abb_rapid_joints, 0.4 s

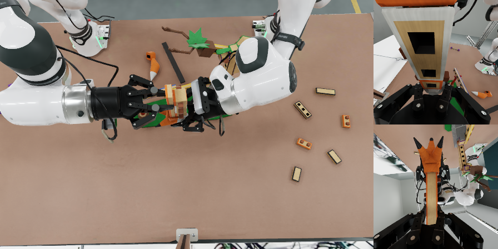R joints -8 31 43 -74 63 119 93, 622 -21 553, -11 98 -17, -99 -9 12, 31. L joints -32 25 -2 -83 -57 128 78, 603 -17 401, 2 -82 -58, -99 -10 10, 53. Camera 867 30 1046, -34 -1 -94, 2 100 -2
T_ROB_R: MoveAbsJ [-7.7,31.2,43.0,-74.4,63.1,118.8,92.9], vmax, fine, tool0;
T_ROB_R: g_MoveTo 31.5;
T_ROB_L: MoveAbsJ [-32.0,24.9,-1.7,-83.1,-57.3,128.5,78.2], vmax, fine, tool0;
T_ROB_L: g_MoveTo 52.7;

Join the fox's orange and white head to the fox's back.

T_ROB_R: MoveAbsJ [-8.0,31.0,43.1,-75.2,62.9,118.9,92.3], vmax, fine, tool0;
T_ROB_R: g_MoveTo 0.0;
T_ROB_L: MoveAbsJ [-32.1,25.4,-1.2,-81.0,-54.9,126.3,74.7], vmax, fine, tool0;
T_ROB_L: g_MoveTo 12.3;
